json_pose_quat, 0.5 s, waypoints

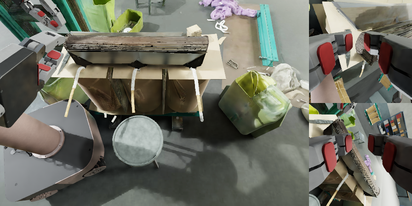R 385 -17 827, 41 84 -35, 57 6 82, 40. L 367 313 672, 37 -47 -80, 72 -40 56, 31. Camera 502 -482 1174, 16 42 -89, 90 -42 -3
{"right": {"position": [0.385, -0.017, 0.827], "rotation": [0.017, -0.380, -0.729, -0.569], "gripper": 0.040}, "left": {"position": [0.367, 0.313, 0.672], "rotation": [0.309, 0.835, 0.452, 0.054], "gripper": 0.031}}

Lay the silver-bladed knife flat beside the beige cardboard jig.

{"right": {"position": [0.385, -0.017, 0.824], "rotation": [0.016, -0.382, -0.732, -0.564]}, "left": {"position": [0.369, 0.320, 0.685], "rotation": [0.308, 0.835, 0.453, 0.058], "gripper": 0.030}}
